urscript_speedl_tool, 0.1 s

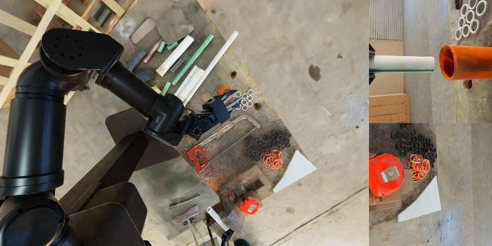R 242 531 -648, 67 56 48, 58 1 -81, 107. L 180 567 -60, 78 43 46, -51 -1 86, 21. Camera 768, 0 96 -27, 100 0 0

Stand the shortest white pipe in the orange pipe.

speedl(in_tool([0.000, 0.000, 0.000, 0.00, 0.00, 0.00]), a=5) # right
rq_move(0) # right
speedl(in_tool([0.132, 0.000, 0.048, 0.00, 0.00, 0.00]), a=5) # left
rq_move(238) # left
